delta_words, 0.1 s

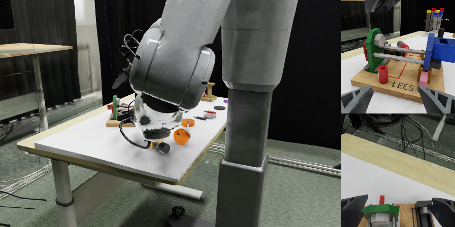R -199 248 1068, -70 71 5, 5 -2 100, 72. L -124 323 930, -33 27 91, 94 0 34, 49. Camera 389, 0 32 95, 100 0 0

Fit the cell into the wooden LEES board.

R left 28 down 4 away 49 tipaway 1 cw 10 tipright 3 open 1 L right 0 tipaway 0 open 1
